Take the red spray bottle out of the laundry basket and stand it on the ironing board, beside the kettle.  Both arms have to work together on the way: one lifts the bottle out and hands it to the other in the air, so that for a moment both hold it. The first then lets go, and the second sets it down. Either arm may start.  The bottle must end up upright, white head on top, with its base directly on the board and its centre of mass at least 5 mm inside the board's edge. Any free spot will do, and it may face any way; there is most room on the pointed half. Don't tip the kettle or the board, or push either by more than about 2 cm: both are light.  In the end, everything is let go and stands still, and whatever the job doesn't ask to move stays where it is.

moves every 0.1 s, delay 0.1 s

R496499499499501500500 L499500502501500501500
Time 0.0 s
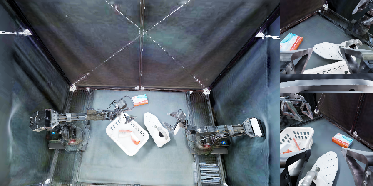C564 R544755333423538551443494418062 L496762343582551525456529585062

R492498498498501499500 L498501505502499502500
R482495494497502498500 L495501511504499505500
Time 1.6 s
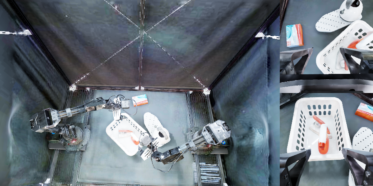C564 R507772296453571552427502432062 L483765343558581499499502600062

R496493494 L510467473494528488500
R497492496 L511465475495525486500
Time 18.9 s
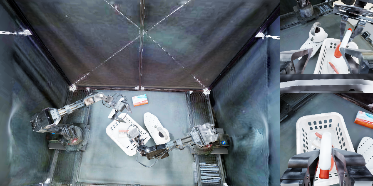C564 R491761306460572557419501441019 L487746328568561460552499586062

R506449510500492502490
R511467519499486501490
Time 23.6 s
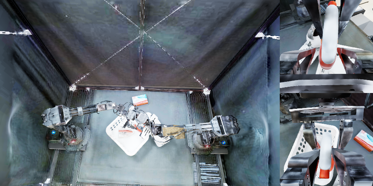C564 R500747320440571537447499415019 L503760320569561460550500586043

L502501496500501500462
L501501497500501500462
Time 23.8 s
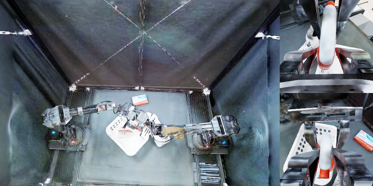C564 R500747320440571537447500415019 L503760319568561460550500586039

L501501497501501500462
L502501497
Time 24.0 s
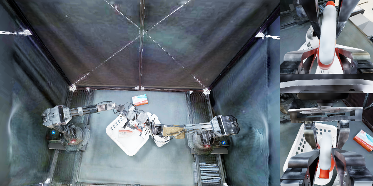C564 R500747320440571537447500415019 L503760319568561460550500586039

L501501498
L501501497
L501501497
R499500499500499501540 L501501497
R499501499500499501540 L501502497
R500501500500500500535 L501502497
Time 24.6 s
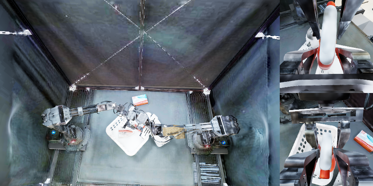C564 R500747320439571536448499415036 L504760319569561460550500586039

R502501502500501499515 L501501496
R502501502 L501501496
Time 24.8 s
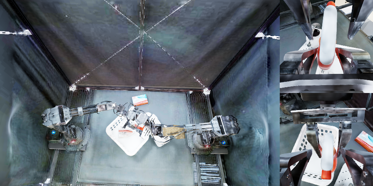C564 R500747320439571536448499415059 L504760319569561460550499586039

R502501502 L501501496
R502501501 L501501496
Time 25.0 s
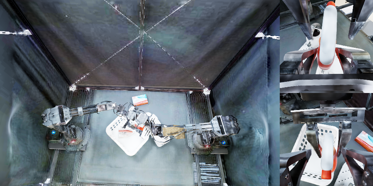C564 R500747320439571536448499415060 L504760319569561461550499586039

R502501502 L501501496
R504497500 L501501497
R507494498 L501502496
R513487493 L505504501
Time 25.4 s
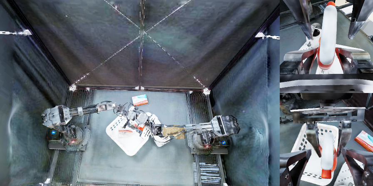C564 R500747319439571536448499415060 L504760319569561461550499586039

R517479488 L509507505
R518476477 L519513518
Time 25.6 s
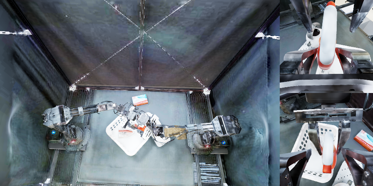C564 R502745318440571536448499415060 L504761320568561460551499586039

R515473468 L527519529
R509475455 L535526541
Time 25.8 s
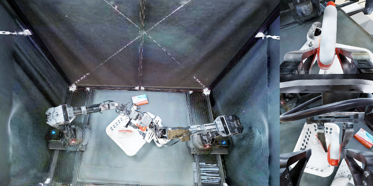C564 R505741313440572536448499415060 L508764322568562460552499586039

R504478448 L539530548
R501483448 L537534545
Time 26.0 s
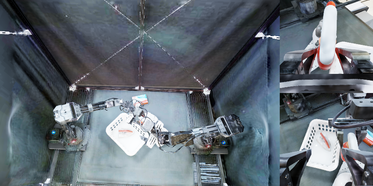C564 R507737304439571536448498415060 L514770330568562460551499586039

R499489453 L533536540
R499492468 L524535528
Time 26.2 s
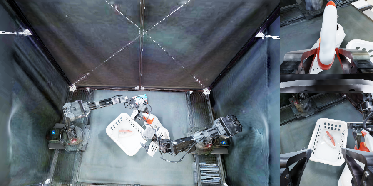C564 R507734294439571535448498414060 L521777338568562460551499586039

R499495479 L517535519
R499497491 L510528508
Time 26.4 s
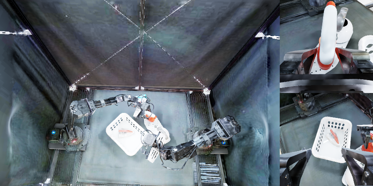C564 R507733288439571535449498414060 L524784343567562460551500586039

R498499499 L505523503
R498500502 L503514501
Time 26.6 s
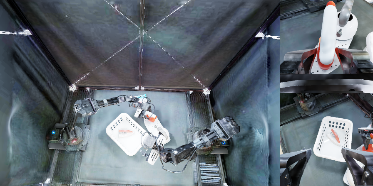C564 R507732286439571535449498414060 L526790344567562460551500586039

R499500503 L501510500
R499501503 L500507499
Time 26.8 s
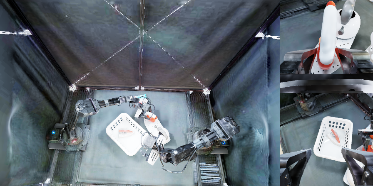C564 R507732286439571535449499414060 L526792345568562460551499586039

R499501503 L499505499
R499501503 L499503499
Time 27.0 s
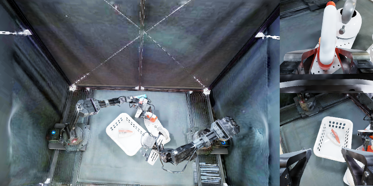C564 R507732286439571535449498414060 L527793345568561460551499586039

R499501503 L499504498
R499501503 L498503499
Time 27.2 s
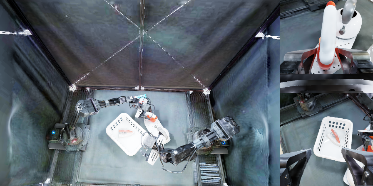C564 R507732286439571535448499414060 L527793345569561460551499586039

R498501502 L498504498
R499500502 L498504498
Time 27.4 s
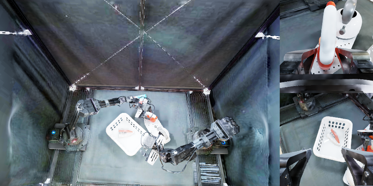C564 R507732286440571536448499415060 L527793345569561460551499586039

R499499502 L498504498
L498504498
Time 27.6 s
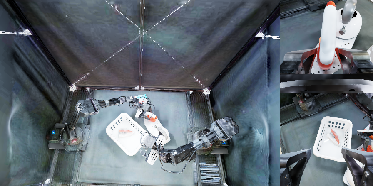C564 R506732286440571536448499415060 L527793345569561460551499586039

L498504498
L498504498
L498503498
L498504498
L498504498
L498504498
L498504498
L498503498
L498503499
L498504498
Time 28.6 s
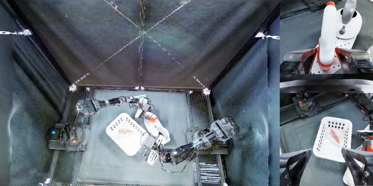C564 R506732287440571536448499415060 L527793345569561460551499586039

L498503498
L498503498
L498503499
L498503499
L498503498
L498503499
L498503499
L498503498
L498503499500501501524
L498503499500501501524
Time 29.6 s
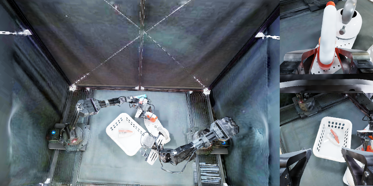C564 R506732287440571536448499415060 L527793345569561460551499586040

L498503499500501501520
hold
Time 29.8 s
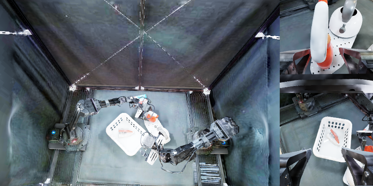C564 R506732287440571536448499415060 L527794345568562460551499586059

hold
L499498499
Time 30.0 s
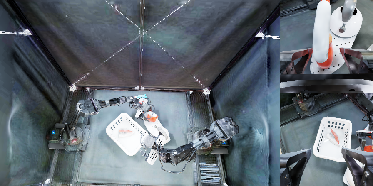C564 R506732287440571536448499415060 L527794345568562460551499586061

hold
L497495501
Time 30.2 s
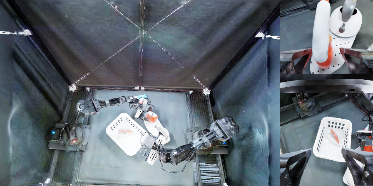C564 R506732287440571536448499415060 L526794345568562460552499586061

L495491503
L490481508
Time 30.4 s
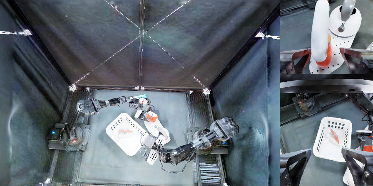C564 R506732287440571536448499415060 L526795345567562459552500585061

L485470512
L480459516
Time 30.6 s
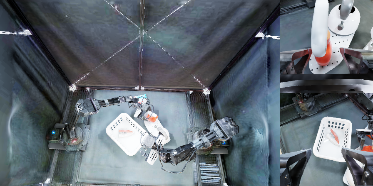C564 R506732287440571536448499415060 L524793346566563459552500585061

L476456518
L477458515
